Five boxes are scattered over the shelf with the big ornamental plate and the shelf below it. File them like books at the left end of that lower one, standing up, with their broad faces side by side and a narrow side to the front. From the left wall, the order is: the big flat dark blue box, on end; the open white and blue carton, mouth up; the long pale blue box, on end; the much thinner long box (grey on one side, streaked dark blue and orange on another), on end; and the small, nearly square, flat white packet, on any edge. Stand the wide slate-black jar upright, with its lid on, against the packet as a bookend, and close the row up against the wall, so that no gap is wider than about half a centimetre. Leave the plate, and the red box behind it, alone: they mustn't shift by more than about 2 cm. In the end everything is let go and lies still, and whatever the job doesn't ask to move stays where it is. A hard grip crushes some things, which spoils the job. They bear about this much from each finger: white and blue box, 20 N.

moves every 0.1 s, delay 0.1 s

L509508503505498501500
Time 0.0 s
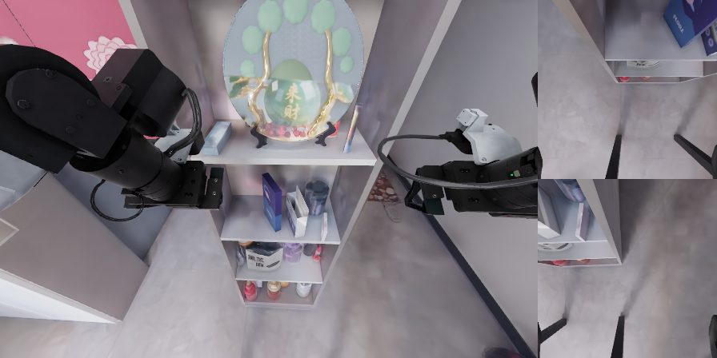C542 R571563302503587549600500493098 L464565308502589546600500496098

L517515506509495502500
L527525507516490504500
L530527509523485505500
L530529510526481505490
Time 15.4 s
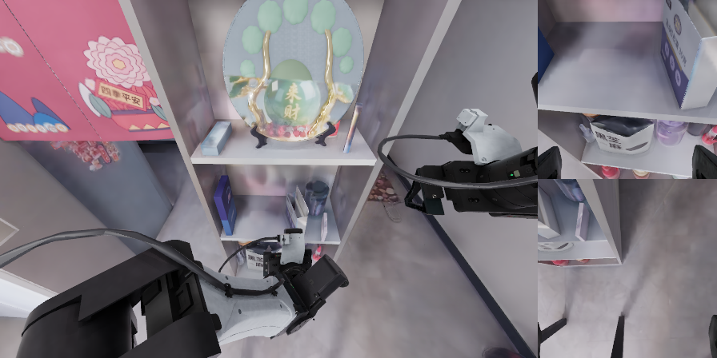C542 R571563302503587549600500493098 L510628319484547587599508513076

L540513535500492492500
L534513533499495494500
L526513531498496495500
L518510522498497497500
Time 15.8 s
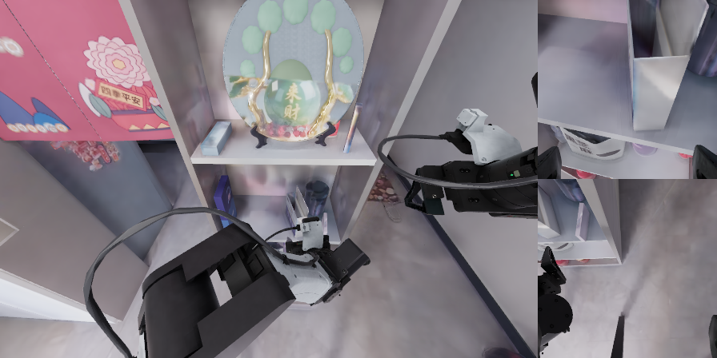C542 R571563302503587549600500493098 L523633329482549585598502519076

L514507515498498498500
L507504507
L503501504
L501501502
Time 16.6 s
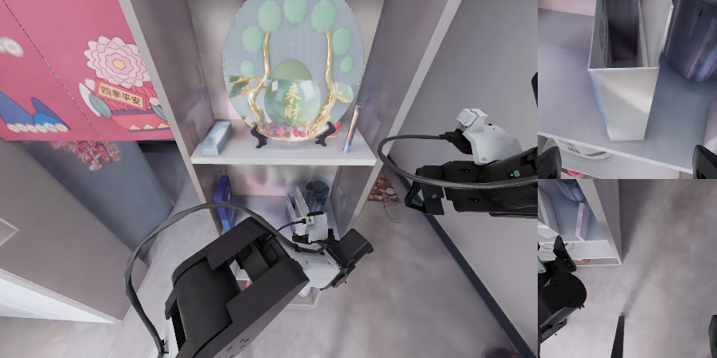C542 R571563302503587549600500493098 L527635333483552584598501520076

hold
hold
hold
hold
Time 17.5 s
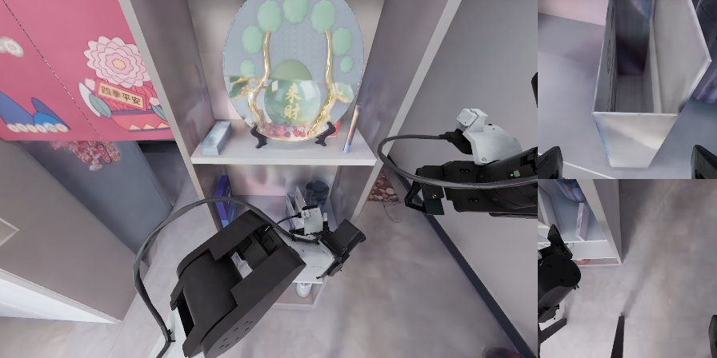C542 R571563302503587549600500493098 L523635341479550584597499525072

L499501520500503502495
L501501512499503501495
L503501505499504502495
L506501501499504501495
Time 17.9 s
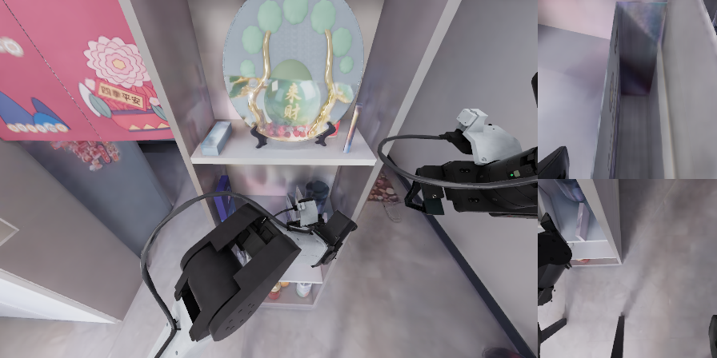C542 R571563302503587549600500493098 L522635347478549584597499526066

L506501500499503501495
L505502499499503500495
L505501499499503500495
L504501499499502500495
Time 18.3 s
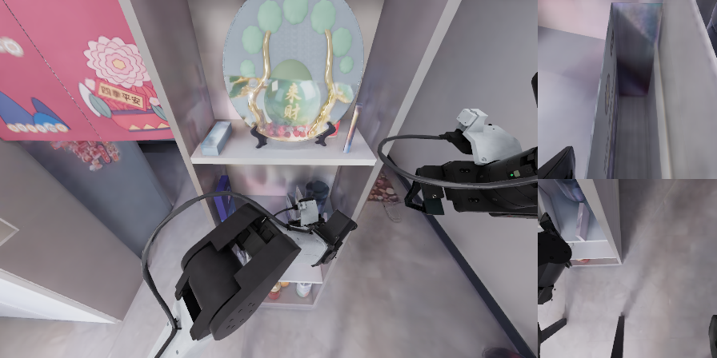C542 R571563302503587549600500493098 L523635347479549584597499525058

L502501498499502500495
L502501499500501500495
L501500499500501500495
L500501498500500500495
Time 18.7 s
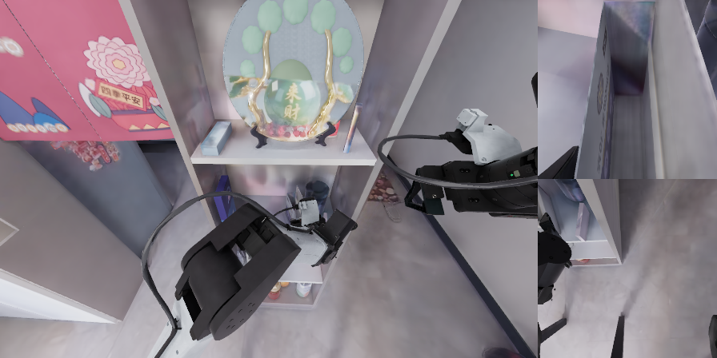C542 R571563302503587549600500493098 L523635347480550585597500523051

L500501498500500500495
L500501498500500500495
L499501499500500500495
L499501499500500500495
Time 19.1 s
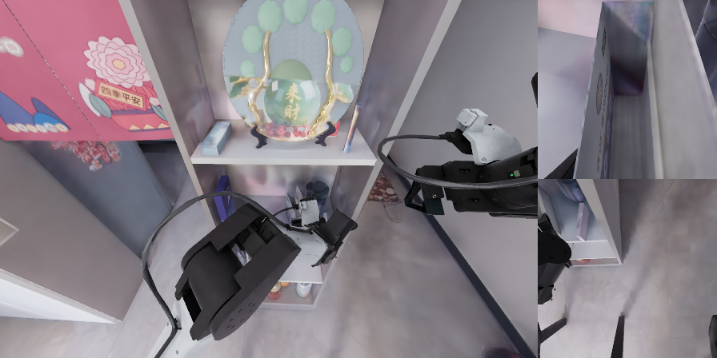C542 R571563302503587549600500493098 L523635347480550585597499523044

L499501498500500501495
L499501498499500501495
L498501499499500501495
L498501499500500501495
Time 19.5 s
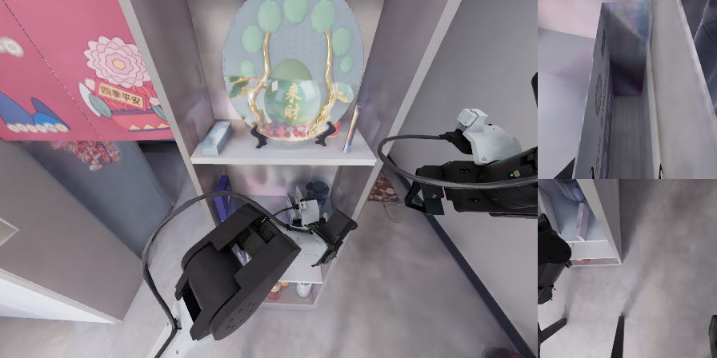C542 R571563302503587549600500493098 L523635347480549585597499523037

L498501499499500501495
L498501499499500501495
L499501499500500501495
L499496498500500500508
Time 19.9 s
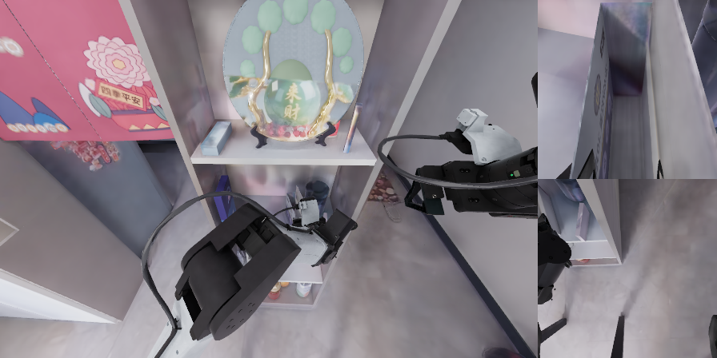C542 R571563302503587549600500493098 L523635347480549585597499523037

L499491498
L499484494
L501476490
L502476492
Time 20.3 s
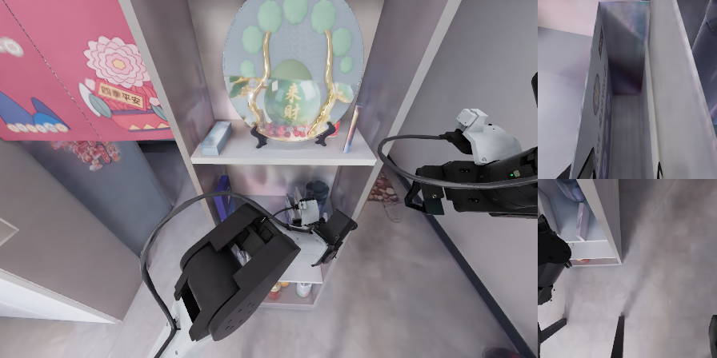C542 R571563302503587549600500493098 L522635345479551583597503523037

L504477497503499496500
L504478501504499495500
L504478502504499495500
L504478502504499495500
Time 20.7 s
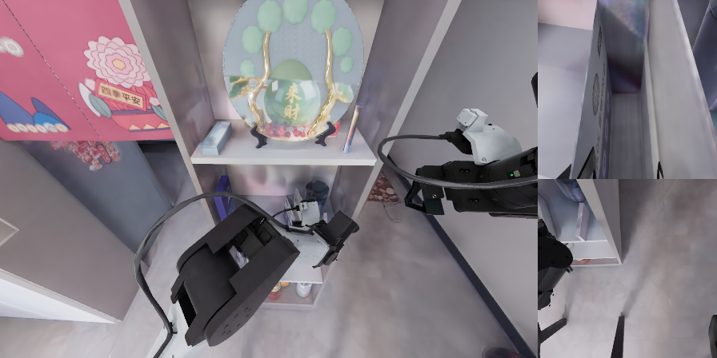C542 R571563302503587549600500493098 L522635344478552583597505522037

L504478502504499495500
L504480502504499496500
L503486501503499497500
L502494500
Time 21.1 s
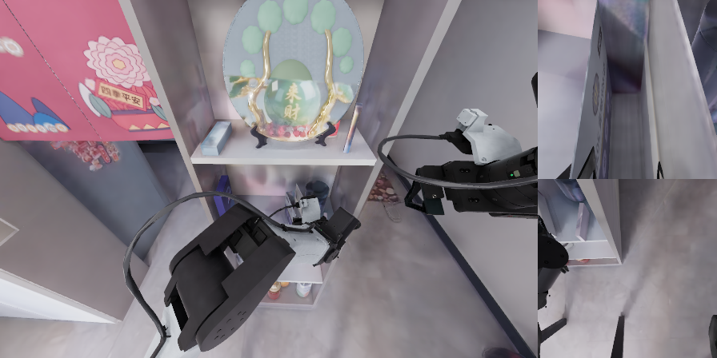C542 R571563302503587549600500493098 L523630344480551584597500523037

L500497501
L500498501
L500498501
L500498501
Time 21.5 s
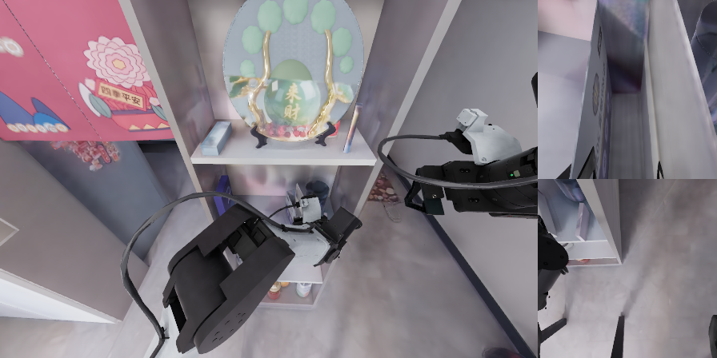C542 R571563302503587549600500493098 L523630344480550584597500523037

hold
hold
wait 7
L492494500502502500500
L483490499504503499500
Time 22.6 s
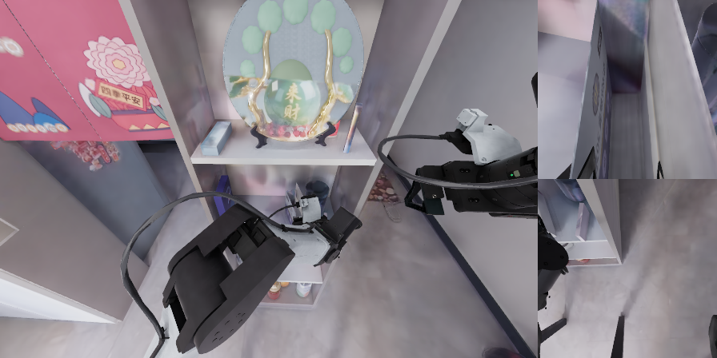C542 R571563302503587549600500493098 L523629345480549585597498524037

L462482494507507500500
L446481491507510502500
L434487490506513506500
L434494490504517508500
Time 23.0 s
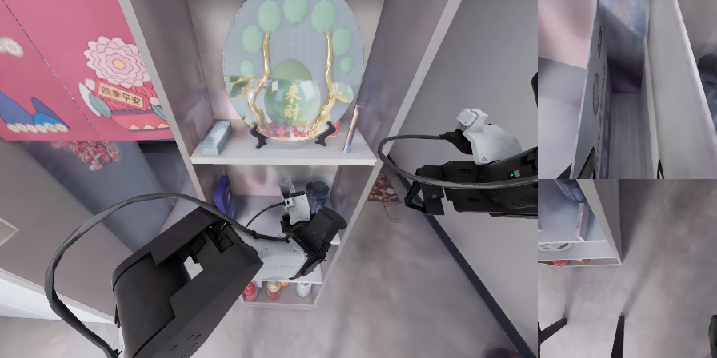C542 R571563302503587549600500493098 L511617343489535593597484517037

L439513485501525511500
L444527483499532512500
L449542484493529514500
L455550485487525514500
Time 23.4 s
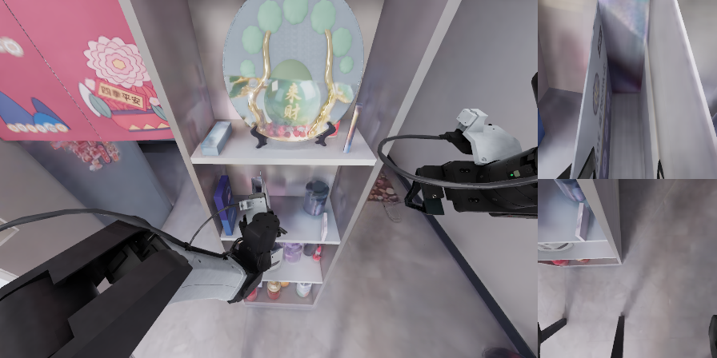C542 R571563302503587549600500493098 L483619340503532595600490500037

L466547490484515511500
L469540494484506509500
L479532495486503506500
L483524496490501504500
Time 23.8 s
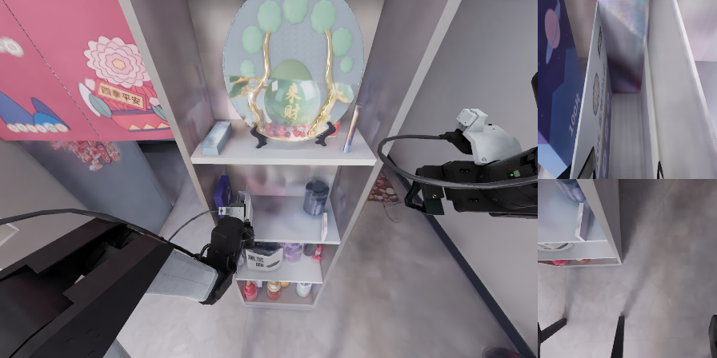C542 R571563302503587549600500493098 L473629339503545589600498498037

L492515498494502502500
L498510499497503501500
L500509499497503501500
L500508499498503500500
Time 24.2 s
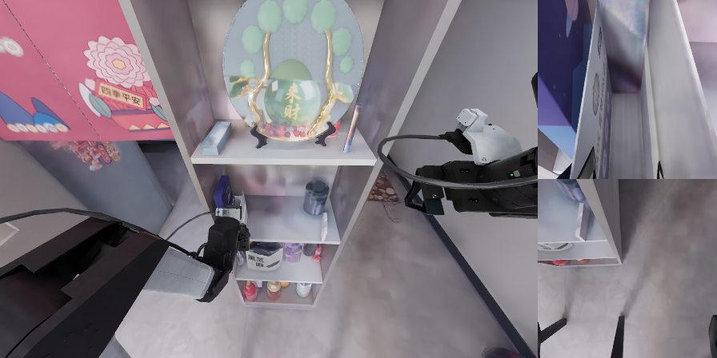C542 R571563302503587549600500493098 L471631339501548588600500499037

L500508499498503500500
L500508499498503500500
L500508499498503500500
L501508499498502500500
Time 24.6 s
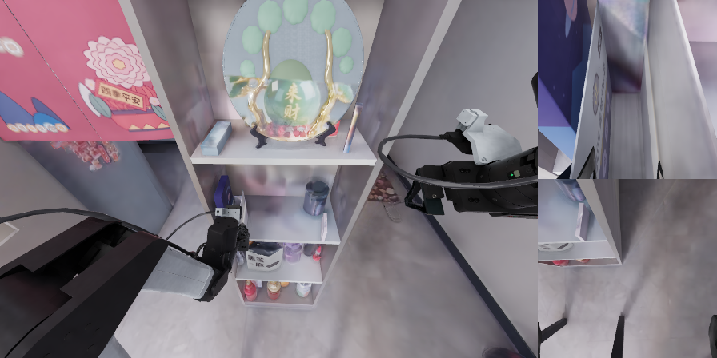C542 R571563302503587549600500493098 L471631339503548588600500497037

L500507498
L500505498
L499503499
L499503499
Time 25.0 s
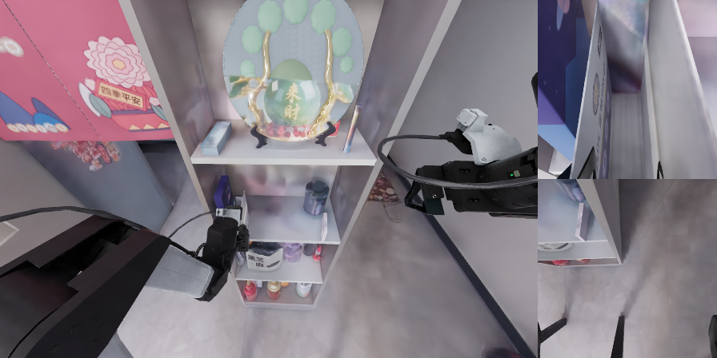C542 R571563302503587549600500493098 L471632339504549587600499496037

L499502499
hold
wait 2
L499500502500500500505
L499501505
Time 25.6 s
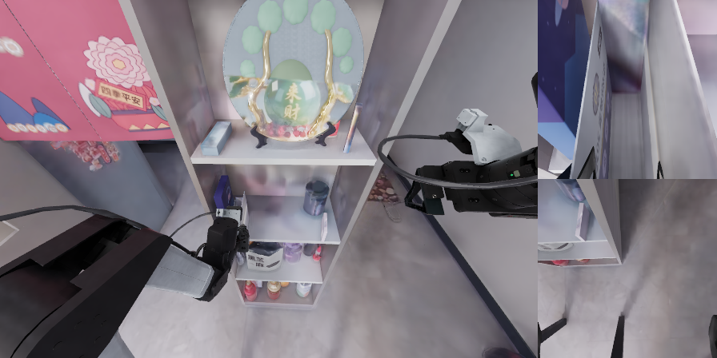C542 R571563302503587549600500493098 L471633339504550587600500496037

L499501506
L500499509
L502496512
L503495512
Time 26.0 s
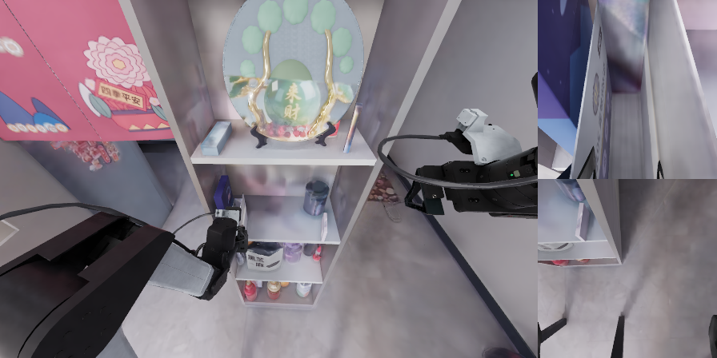C542 R571563302503587549600500493098 L470634340503550586600500497037

L503497512
L502497512
L502497511501502500500
L502497511
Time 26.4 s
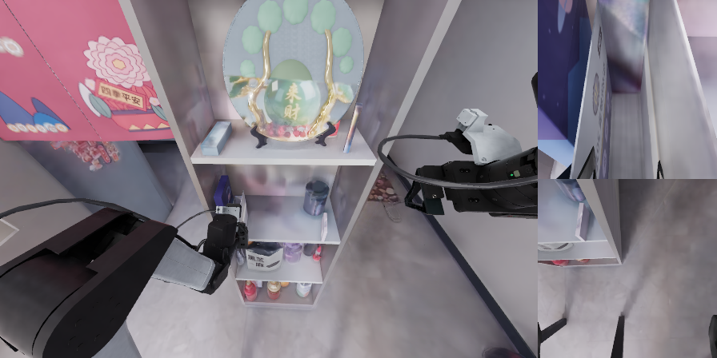C542 R571563302503587549600500493098 L470634343503550587600500496037

L503498512
L503497511
L503498511
L502498511
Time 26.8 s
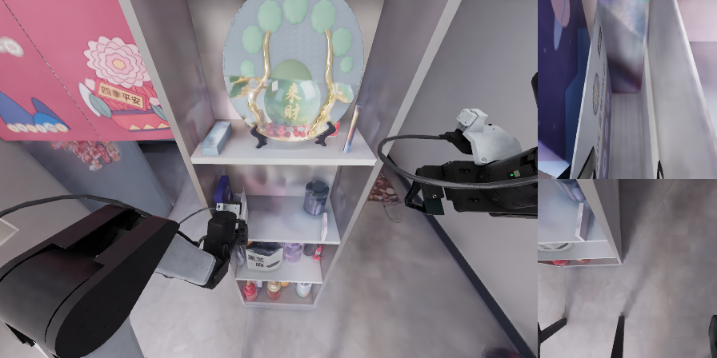C542 R571563302503587549600500493098 L470634345504549587600500495037

L502499510
L502499507
L502499505
L502500504
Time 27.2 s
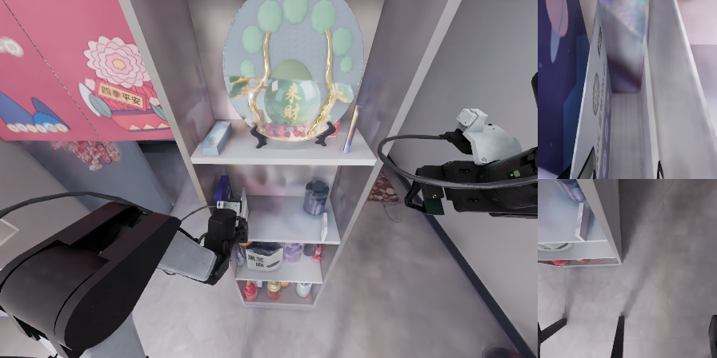C542 R571563302503587549600500493098 L470634346504550587600500495037

L502502504
L503503504
L502503503
L500500500
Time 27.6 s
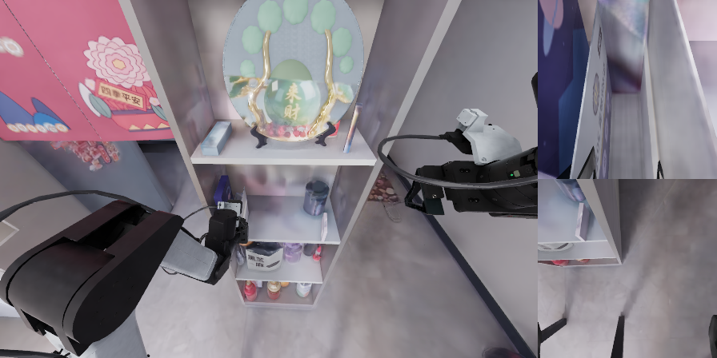C542 R571563302503587549600500493098 L470635347504550587600500495037

L500500500
hold
hold
L500500500500500500514
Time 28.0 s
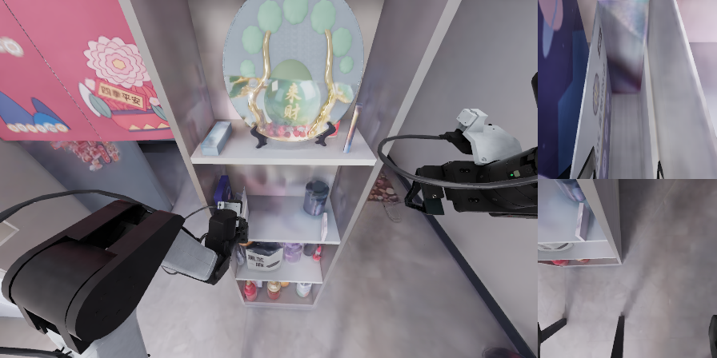C542 R571563302503587549600500493098 L470635347504550587600500495037

L500500500500500500507
hold
hold
hold
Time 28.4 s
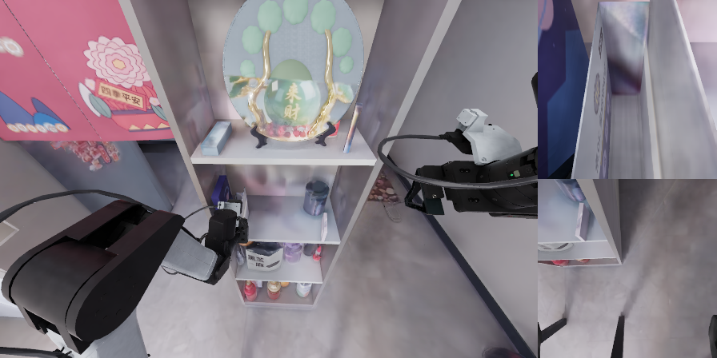C542 R571563302503587549600500493098 L470635347505550587600500495044

hold
hold
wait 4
L500501494
L500501489
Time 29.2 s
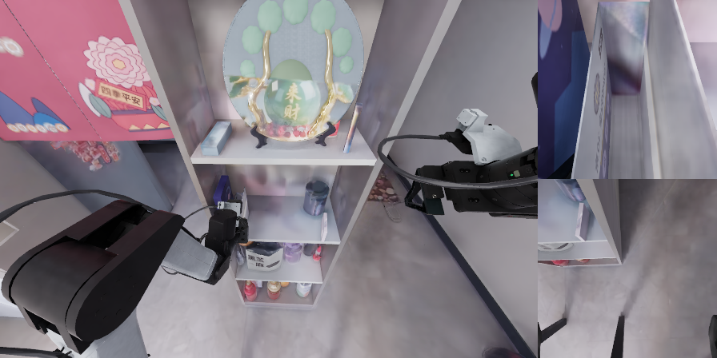C542 R571563302503587549600500493098 L470635347505549587600500495044

L499502478
L499502468
L499493466
L500483468
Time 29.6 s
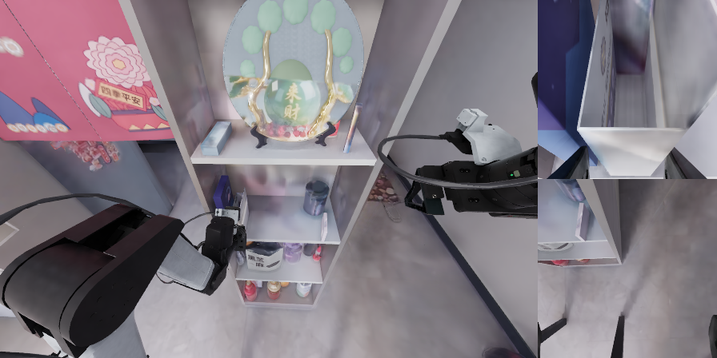C542 R571563302503587549600500493098 L468638339505552585600501494044

L499467473503500500500
L497456476
L495441481504500500500
L495433483505501500500
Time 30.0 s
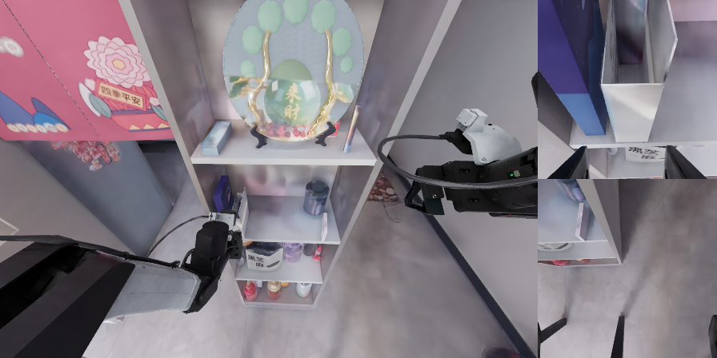C542 R571563302503587549600500493098 L467626331505553585600501493044

L495430487505501500500
L497424494507501499500
L498419500509501498500
L496420500509500498500
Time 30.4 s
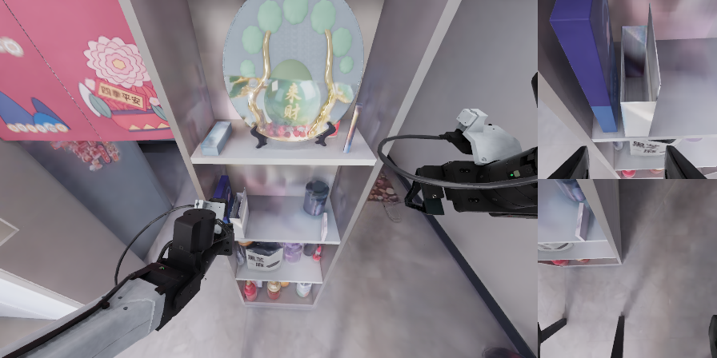C542 R571563302503587549600500493098 L465607326505553585600503493044

L496422501508500498507
L496422502507499497507
L497422504507499497508
L497422505507499496505
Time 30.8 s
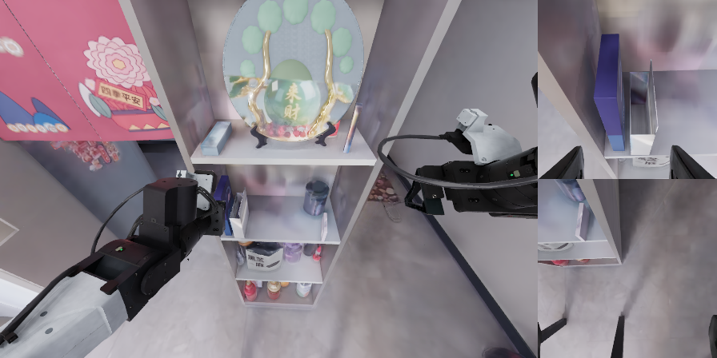C542 R571563302503587549600500493098 L463585327504550586600502494052

L498426511507499497505
L499432518506499497500
L502444528504499498500
L504452534503500499500
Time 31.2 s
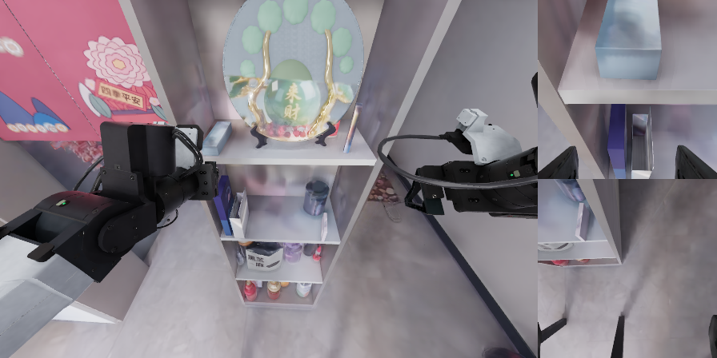C542 R571563302503587549600500493098 L463560335503544590600500497057

L504464529
L503473521502501500500
L502484509
L502489502
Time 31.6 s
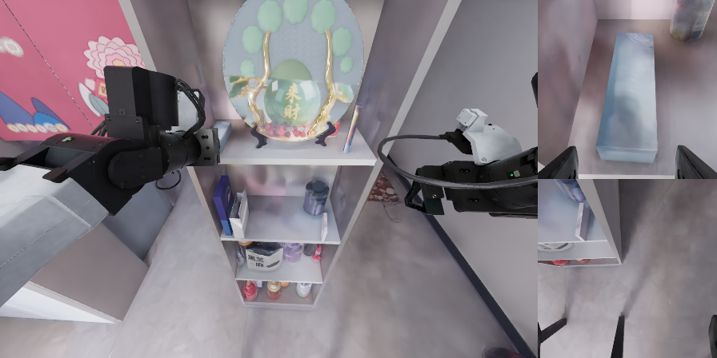C542 R571563302503587549600500493098 L463554343503543590600500497057

L501493499
L501493498
L501493498
L501493498
L501494499
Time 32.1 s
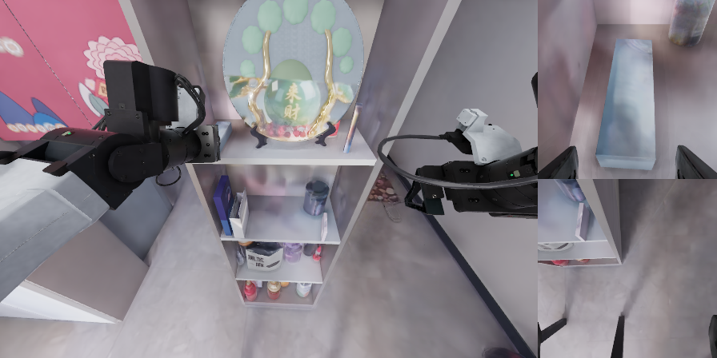C542 R571563302503587549600500493098 L463553342503543590600500497057

L501496499
hold
hold
hold
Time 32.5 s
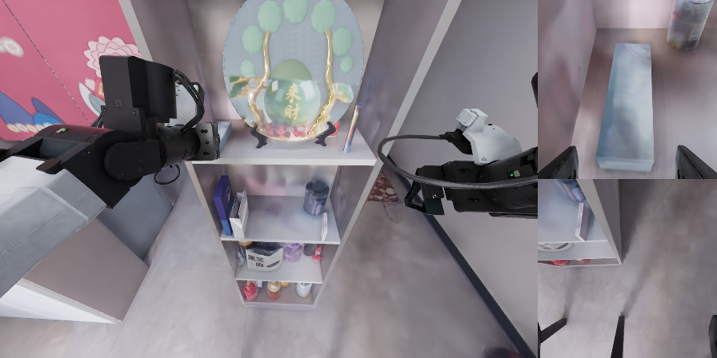C542 R571563302503587549600500493098 L464552342503543590600500496057

hold
L500508506
L500517512
L500525516
L500537516496500501500
L500540514495500502500
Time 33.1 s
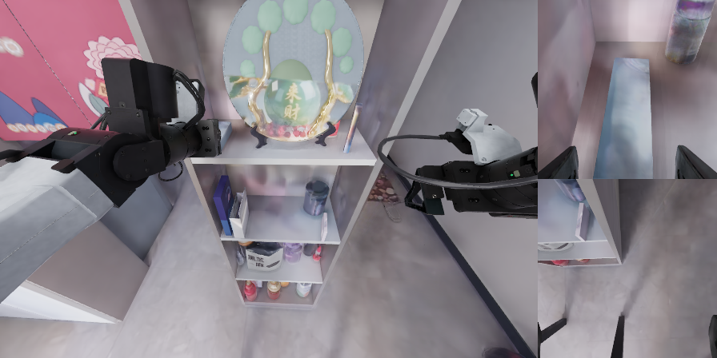C542 R571563302503587549600500493098 L464553346504539592600499496057

L499536513495500501500
L498528507496500501500
L498523504496500501500
L499519501497500501500
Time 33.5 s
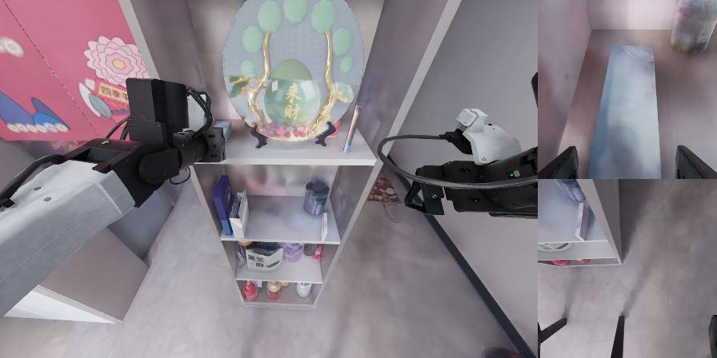C542 R571563302503587549600500493098 L464558349504540591600500496057

L499518501497500501500
L499518501497499501500
L499518500496499501500
L499514500497499501460
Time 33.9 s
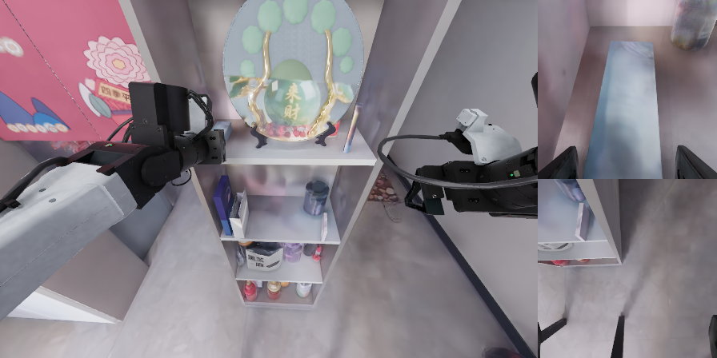C542 R571563302503587549600500493098 L464560349504541591600500495057

L498508500498499500460
L498505500499499500461
L499505500499500500461
L499505500499500500461
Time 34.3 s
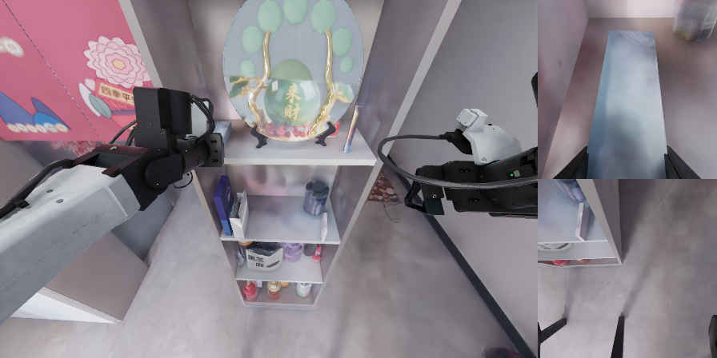C542 R571563302503587549600500493098 L464561350504542591600500495039

L499499499
L499494498
L499487494
L498479490
